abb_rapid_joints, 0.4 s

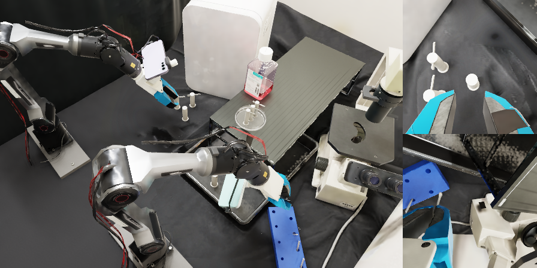R joints -26 79 -54 -3 39 0, 335 -454 113, 47 -27 -84, 84 42 34, 2. L joints -28 85 -60 1 35 142, 375 54 108, 49 -28 -82, -58 -81 -7, 30. Camera -108 -562 904, 44 44 -79, 71 -71 0
T_ROB_R: MoveAbsJ [-25.6,78.6,-54.0,-3.1,38.7,-0.4], vmax, fine, tool0;
T_ROB_R: g_MoveTo 2.4;
T_ROB_L: MoveAbsJ [-27.8,85.1,-59.9,0.7,35.5,142.0], vmax, fine, tool0;
T_ROB_L: g_MoveTo 30.5;

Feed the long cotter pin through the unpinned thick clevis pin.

T_ROB_R: MoveAbsJ [-14.0,68.3,-44.0,-7.0,35.2,21.8], vmax, fine, tool0;
T_ROB_R: g_MoveTo 0.0;
T_ROB_L: MoveAbsJ [-31.3,80.7,-50.8,9.3,25.2,142.9], vmax, fine, tool0;
T_ROB_L: g_MoveTo 31.4;
